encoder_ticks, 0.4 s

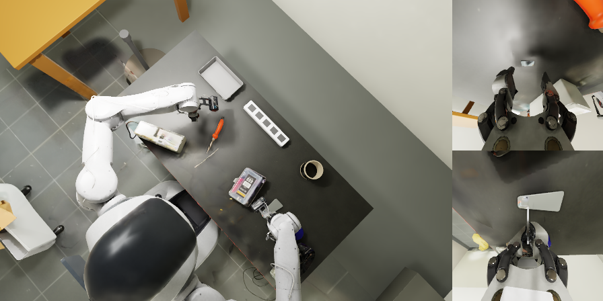R joints -11 -25 2 -109 -23 -37 76, 356 -288 79, -1 0 -100, 100 -9 -1, 4. L joints 25 -37 -20 -84 19 -8 -79, 432 328 58, 0 0 -100, -59 -81 0, 50. Camera 306 -26 1275, 9 10 -99, 73 -69 0
1920,1760,2074,813,1781,1626,2913,4,2334,1625,1820,1087,2265,1962,1152,50

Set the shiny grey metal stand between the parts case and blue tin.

1942,1759,2048,814,1779,1629,2905,0,2304,1633,1865,1087,2246,1969,1171,50
